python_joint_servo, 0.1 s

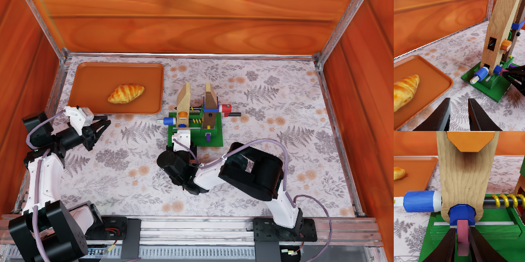R joints 68 121 53 37 62 27, 316 35 77, 97 1 -23, 1 -100 1, 15. L joints 25 61 33 -13 68 39, 287 268 211, 65 -72 -25, -74 -67 0, 15. Camera -146 5 957, 48 -2 -88, 0 -100 3
right.servo_j([1.184, 2.105, 0.932, 0.644, 1.087, 0.473])
right.gripper.move(0.015)
left.servo_j([0.442, 1.064, 0.584, -0.232, 1.195, 0.684])
left.gripper.move(0.015)

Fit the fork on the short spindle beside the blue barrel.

right.servo_j([1.173, 2.114, 0.928, 0.689, 1.077, 0.459])
right.gripper.move(0.037)
left.gripper.move(0.014)
